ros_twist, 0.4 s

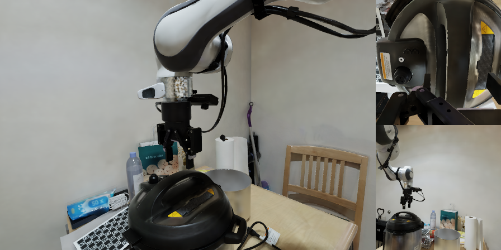R 594 224 360, 2 0 -100, -99 -16 -2, 76. Camera 201 468 535, 81 -57 -16, -58 -81 -5

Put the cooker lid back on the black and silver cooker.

twist: {linear: {x: 0.000, y: 0.001, z: 0.053}, angular: {x: 0.00, y: 0.00, z: 0.00}}
gripper: {position: 0.075}
